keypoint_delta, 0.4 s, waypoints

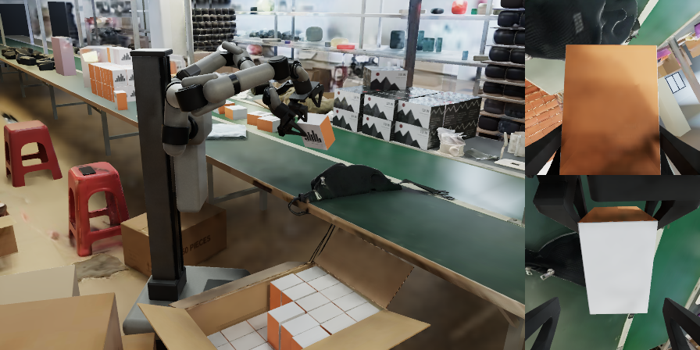R 168 342 1574, 33 89 32, 58 -45 68, 83. L 166 415 1632, 81 47 -35, 56 -44 70, 62. Camera 1092, 0 34 94, 100 0 0

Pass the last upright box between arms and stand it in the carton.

R517525514501502497501498506 L500500500477518472523482528
